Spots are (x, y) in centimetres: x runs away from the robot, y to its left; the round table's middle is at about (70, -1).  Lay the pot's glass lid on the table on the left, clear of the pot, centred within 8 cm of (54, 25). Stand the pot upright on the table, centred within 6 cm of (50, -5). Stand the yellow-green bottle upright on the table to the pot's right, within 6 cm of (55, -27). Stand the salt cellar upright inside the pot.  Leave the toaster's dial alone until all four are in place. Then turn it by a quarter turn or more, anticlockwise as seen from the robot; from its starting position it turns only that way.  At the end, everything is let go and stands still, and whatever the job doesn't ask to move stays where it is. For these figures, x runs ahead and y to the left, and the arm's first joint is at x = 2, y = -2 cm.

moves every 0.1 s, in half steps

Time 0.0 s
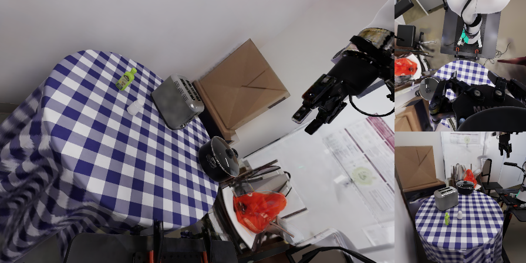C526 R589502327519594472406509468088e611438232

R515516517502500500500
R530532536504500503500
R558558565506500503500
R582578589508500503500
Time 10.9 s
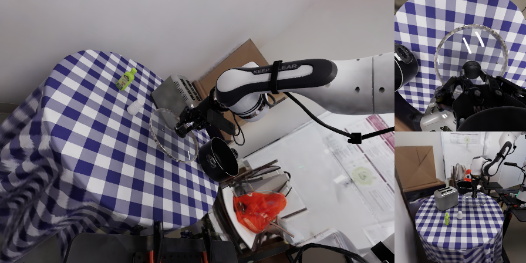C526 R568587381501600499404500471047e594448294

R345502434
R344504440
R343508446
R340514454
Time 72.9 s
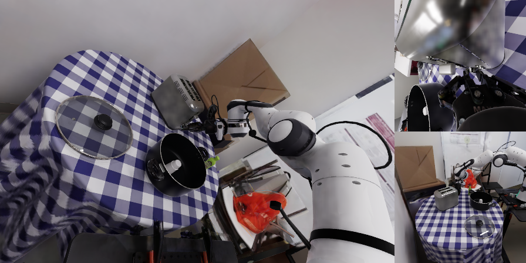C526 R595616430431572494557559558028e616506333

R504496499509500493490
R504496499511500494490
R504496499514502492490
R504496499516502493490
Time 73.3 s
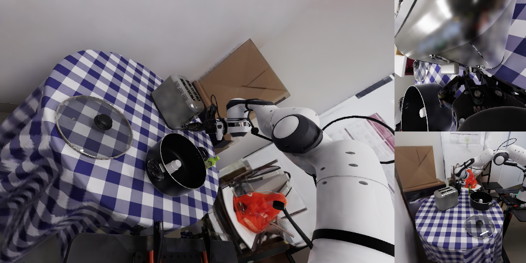C526 R595616430434575498560553560028e614502333

R504496499516502493490
R504496499516502493490
R504496499517502493490
R504496499517504493490
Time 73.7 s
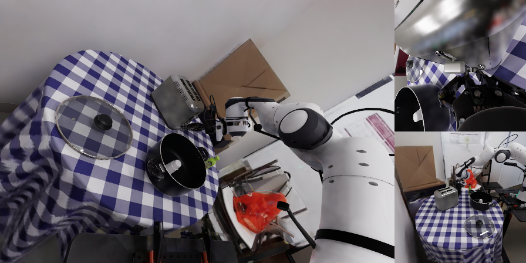C526 R595616430438579504562545564028e612497332

R504496501518504491490
R504496501518504489490
R504496501520502489490
R502496502520502487490
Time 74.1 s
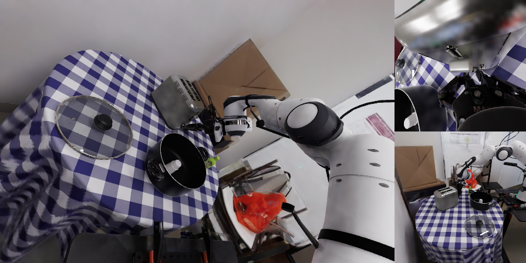C526 R595616430443582512565535567028e609492330

R502496502521502485490
R499496504523502484490
R499496506524502480490
R499496508526502478490
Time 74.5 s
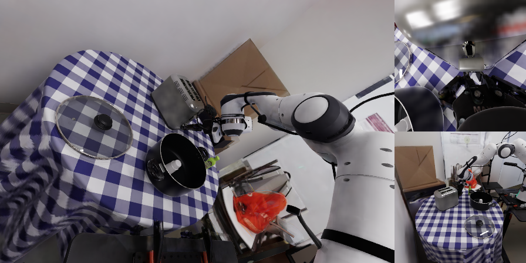C526 R596617431452585521568521570028e606487329

R497496508528502477490
R496496510529502475490
R494496511531502475490
R494494511531502475490
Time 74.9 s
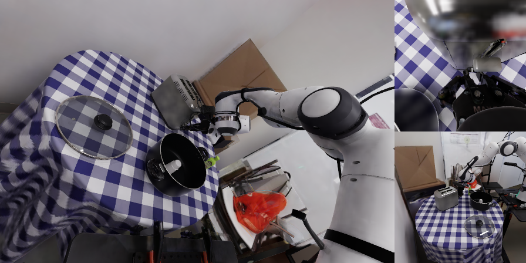C526 R596617431464587533569501572028e602483327

R494494511528502477490
R494494511526502480490
R492494511523500484490
R492494509521500485490
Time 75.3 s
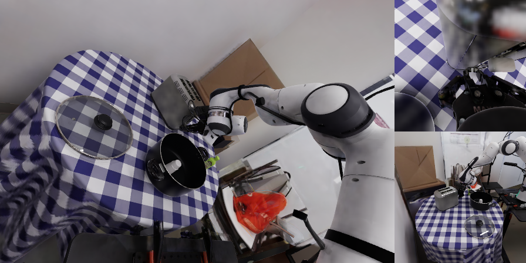C526 R597617431475586544569484571028e600483327

R492494511518500489490
R494494513518500491490
R495494517516500493490
R496494522516500493490
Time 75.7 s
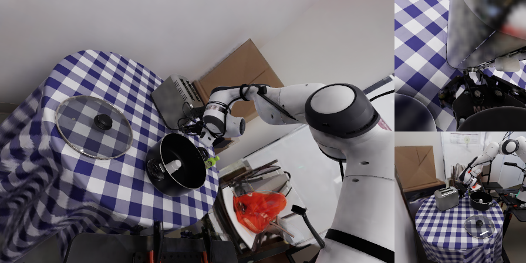C526 R596616429480585550567475570028e601483327

R499496526514500492490
R501496529514500492490
R501498531511502496490
R501498531509502497490
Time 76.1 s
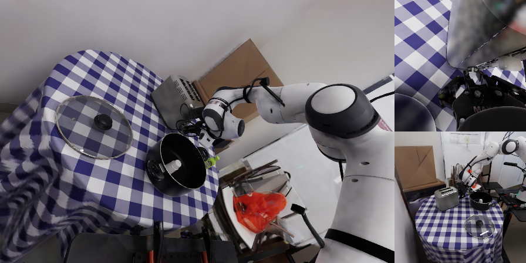C526 R596616429482583552566471569028e601483327

R501498531507502497490
R501498531506504499490
R501498531504504499490
R499496530504504501490
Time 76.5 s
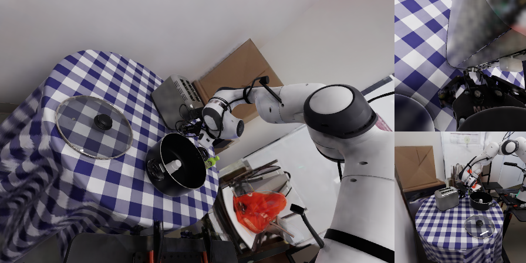C526 R596617429483583553565469569028e601484327

R499494530
R497496528504502503490
R498496526504502503490
R496494524
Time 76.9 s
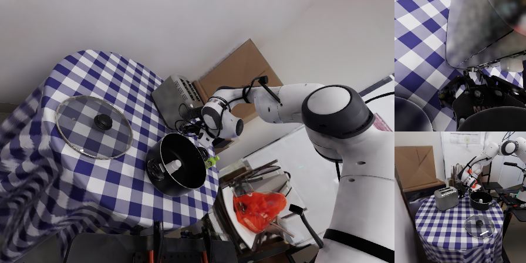C526 R596617431484583554565468569028e601485328

R495494519
R495496515
R494494509
R495494505
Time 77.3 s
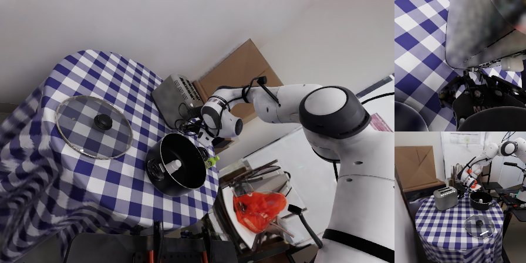C526 R597617433484582554565467568028e601486328

R495494503
R493494503
R493494503
R493494503
R494494501
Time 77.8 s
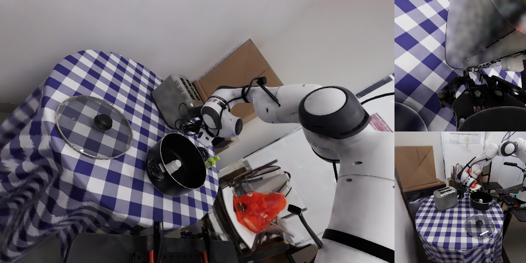C526 R597617433484582554565467568028e601486328

R494494501
R494494499
R494494499
R494494499
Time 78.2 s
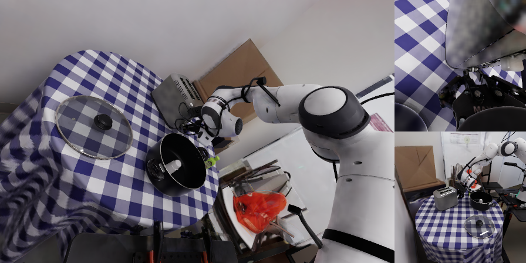C526 R596617433484582554566468568028e601486328

R496494499
R496494499
R498496500
R498496500
R498496500
R498496500
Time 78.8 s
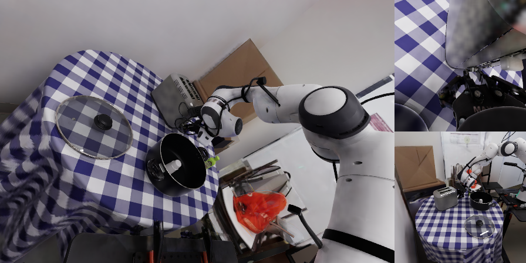C526 R596617433484582554566468568028e601486328

R498496500
R498496498
R498496498
R498496498
R500496498
R501498496
R501498496
R501500496
R501500494
R501500494
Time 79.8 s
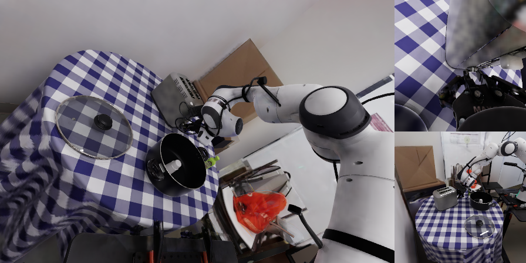C526 R596616434483582555566468568028e601486328

R500502498500500500515
R500502500500500500515
R500502500500500500515
R503506496498500498508
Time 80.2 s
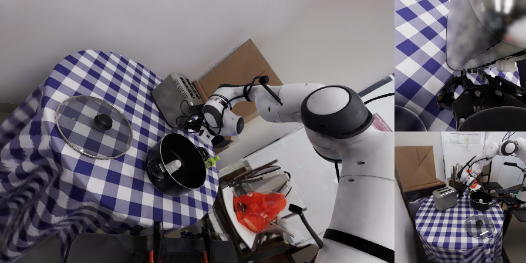C526 R595614435482581556566468567042e601485328

R504518490
R502526486
R504512474
R508496465
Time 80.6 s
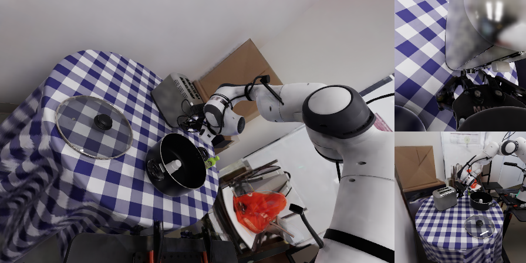C526 R595612435482581556567468567042e602484327

R512472453
R520452445
R522432441
R523422439
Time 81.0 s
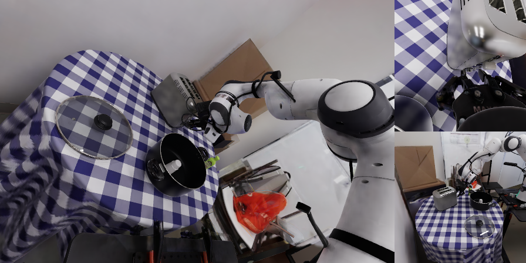C526 R596604432482580557566467568042e602477323

R522424443
R519434447494502499500
R518464452494502497500
R515490460494502497500
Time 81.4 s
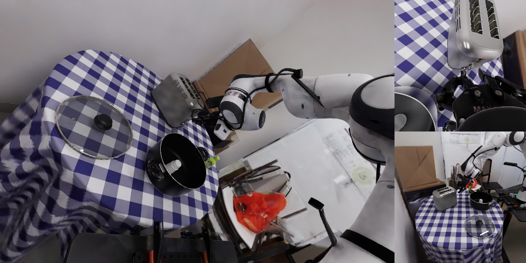C526 R597592429482580557566467568042e604467317

R514510468492502497500
R515522474492504497500
R516526478494504497500
R515524482494504497500
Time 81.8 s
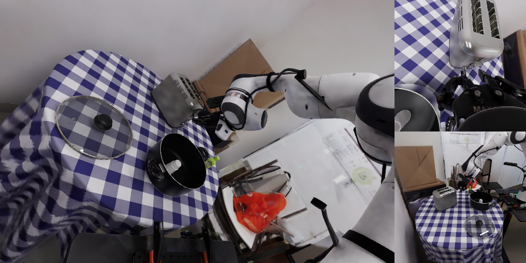C526 R597592426482581556566468568042e604465316

R517518487
R513514494
R506508499
R502506502
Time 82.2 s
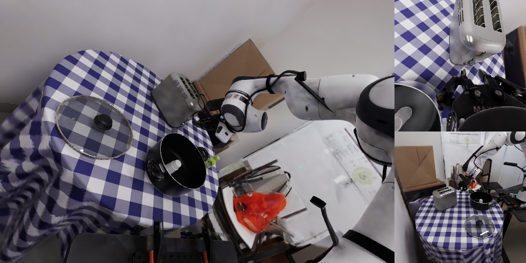C526 R599593425483582555567468568042e605465316

R499504504
R499504504
R499504504
R501504504
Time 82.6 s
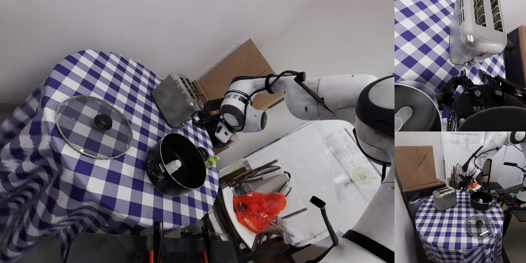C526 R598593425483582555566468568042e605465316

R501502506
R501500506
R501498506
R501498506
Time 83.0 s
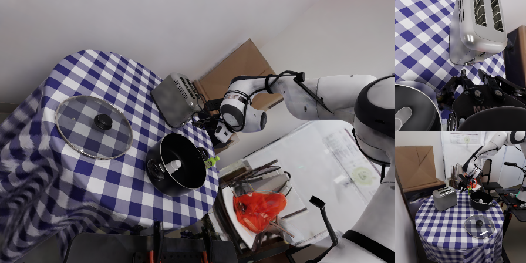C526 R598594425483582555566468568042e605466316

hold
hold
hold
hold
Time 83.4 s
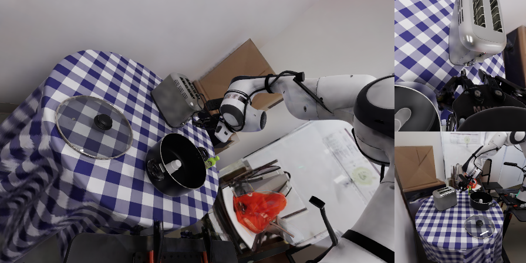C526 R598593425483582555567468568042e605466316

hold
hold
hold
hold
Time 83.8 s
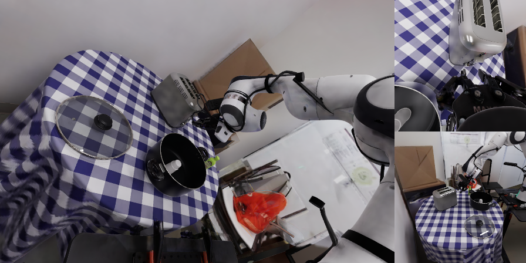C526 R598594425483582555567468568042e605466316

hold
hold
hold
hold
